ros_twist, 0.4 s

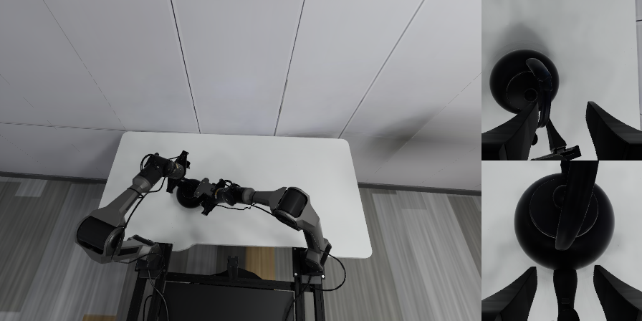R 235 121 77, 24 54 -81, 92 -39 2, 59. L 287 202 195, 35 -12 -93, 87 -33 37, 51. Camera -158 -24 1092, 50 0 -87, 3 -100 2

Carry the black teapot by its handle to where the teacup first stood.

right_twist: {linear: {x: 0.016, y: 0.033, z: 0.082}, angular: {x: -0.12, y: 0.06, z: -0.08}}
right_gripper: {position: 0.060}
left_twist: {linear: {x: 0.018, y: 0.117, z: 0.007}, angular: {x: 0.00, y: -0.01, z: 0.41}}
left_gripper: {position: 0.056}
